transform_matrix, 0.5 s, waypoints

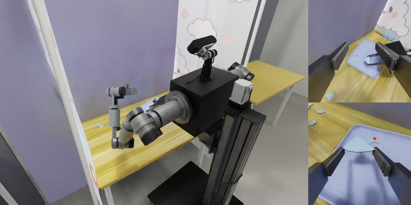R 504 -55 52, 68 40 -61, 50 -87 -1, 50. L 523 77 261, 44 -76 -47, -80 -57 18, 47. Camera -445 691 940, 63 -53 -56, -65 -76 0
right matrix: 0.534 0.501 0.681 0.504 0.298 -0.865 0.403 -0.055 0.791 -0.012 -0.612 0.052; gripper: 0.050
left matrix: 0.410 -0.799 0.440 0.523 -0.295 -0.573 -0.765 0.077 0.863 0.184 -0.471 0.261; gripper: 0.047

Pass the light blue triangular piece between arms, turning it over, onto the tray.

right gripper: 0.040
left matrix: 0.812 -0.398 0.427 0.580 -0.120 -0.830 -0.545 0.103 0.571 0.392 -0.722 0.162
